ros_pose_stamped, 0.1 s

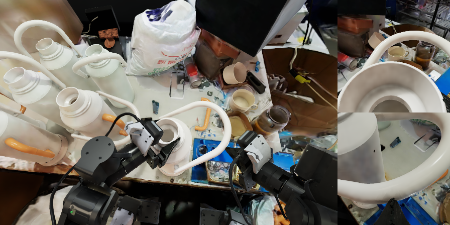R 212 -118 336, 57 60 -56, 73 -69 0, 0. L 239 54 372, 70 -66 -26, -68 -73 4, 71. Camera 102 11 781, 43 10 -90, 12 -99 -6
right_pose: {position: {x: 0.2124, y: -0.1183, z: 0.3357}, orientation: {x: -0.811, y: -0.348, z: -0.431, w: 0.187}}
right_gripper: {position: 0.0000}
left_pose: {position: {x: 0.2394, y: 0.0536, z: 0.3722}, orientation: {x: 0.744, y: -0.279, z: 0.560, w: 0.236}}
left_gripper: {position: 0.0714}

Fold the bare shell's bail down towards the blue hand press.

right_pose: {position: {x: 0.2138, y: -0.1185, z: 0.3355}, orientation: {x: -0.810, y: -0.349, z: -0.433, w: 0.184}}
left_pose: {position: {x: 0.2395, y: 0.0543, z: 0.3693}, orientation: {x: 0.746, y: -0.283, z: 0.558, w: 0.228}}
left_gripper: {position: 0.0306}
